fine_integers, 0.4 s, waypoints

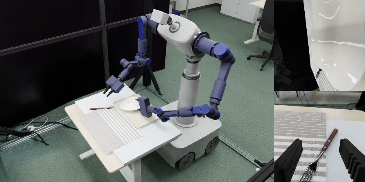R 548 -210 142, 80 1 -60, 4 -100 5, 41. L 369 -28 76, 0 -93 -36, 0 36 -93, 73. Camera 1280 1293 1302, -47 -68 -56, -83 56 0
54816,-20967,14225,27844,891,14032,4096,36920,-2849,7574,-3,-25896,17743,7293

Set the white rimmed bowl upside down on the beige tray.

58979,-23005,9785,28439,-4874,9609,3987,36763,-2534,5637,-116,-27229,15547,7861
